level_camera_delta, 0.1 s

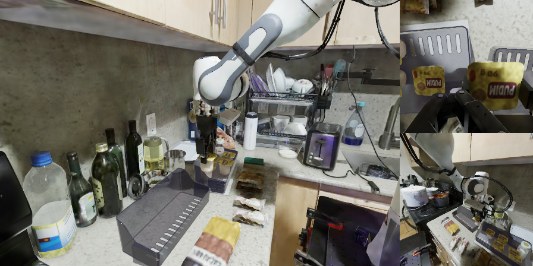R 29 323 707, 3 100 2, -41 3 -91, 60. Camera 487, 0 31 95, 100 -1 0

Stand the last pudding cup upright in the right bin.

R552492540498490505460
